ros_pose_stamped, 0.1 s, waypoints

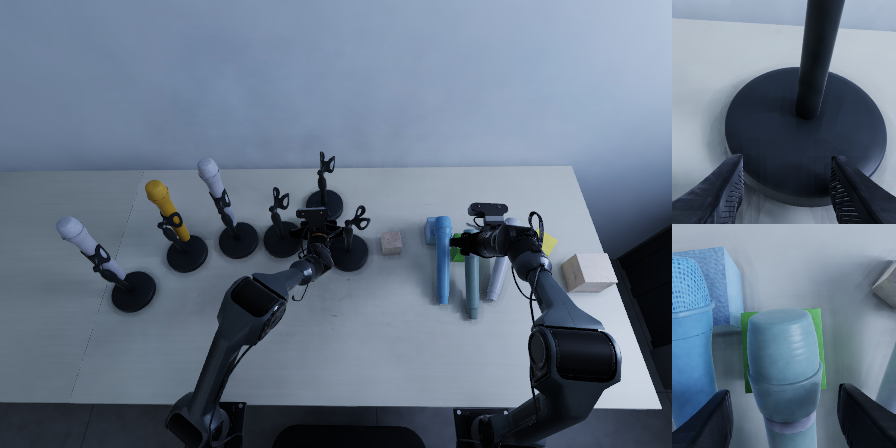R 418 -315 112, 39 3 -92, -4 -100 -5, 59. L 540 89 33, 87 4 -49, 6 -100 2, 47. Camera 4 1 967, 48 4 -87, 2 -100 -3
right_pose: {position: {x: 0.4181, y: -0.3152, z: 0.1117}, orientation: {x: -0.980, y: 0.026, z: -0.198, w: 0.020}}
right_gripper: {position: 0.0594}
left_pose: {position: {x: 0.5399, y: 0.0892, z: 0.0325}, orientation: {x: -0.863, y: -0.029, z: -0.504, w: 0.008}}
left_gripper: {position: 0.0475}

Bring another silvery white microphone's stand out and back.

right_pose: {position: {x: 0.4033, y: -0.3163, z: 0.1301}, orientation: {x: -0.980, y: 0.031, z: -0.194, w: 0.023}}
right_gripper: {position: 0.0599}
left_pose: {position: {x: 0.5260, y: 0.1115, z: 0.0459}, orientation: {x: -0.853, y: -0.046, z: -0.519, w: 0.003}}
left_gripper: {position: 0.0481}
